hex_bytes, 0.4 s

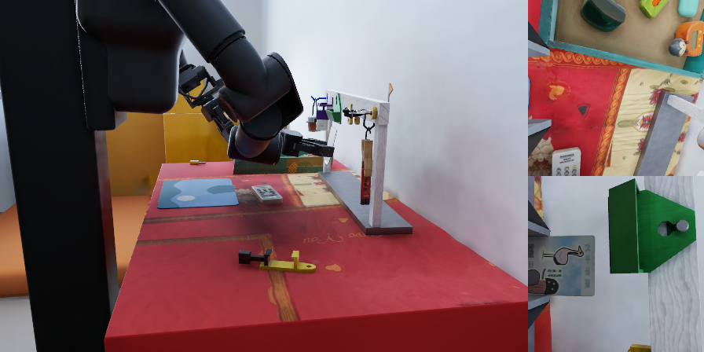R 164 209 1134, 98 19 11, 10 4 -99, 55. L -97 206 1320, 57 81 -12, 23 -30 -92, 60. Camera 334, 0 24 97, 100 0 0

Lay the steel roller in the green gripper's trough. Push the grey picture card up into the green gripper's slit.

81F6F28117E49CC7B68A96CB61B7897D87188197D9
